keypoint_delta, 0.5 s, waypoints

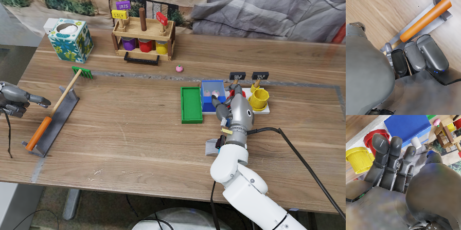R 153 662 506, -50 7 86, 86 -8 51, 39, tips -71 139 236, -72 190 235, -92 134 186, -105 129 162, -107 128 139. L -394 653 454, 75 62 -21, -55 77 33, 47, tips -75 132 220, -76 195 221, -36 153 135, -15 153 131, 1 157 123. Camera 786, 0 84 54, 100 0 0

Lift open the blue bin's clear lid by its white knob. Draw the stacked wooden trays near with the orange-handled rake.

R499500500504501502496501497 L451539503478503458483512478t501502500i501497500
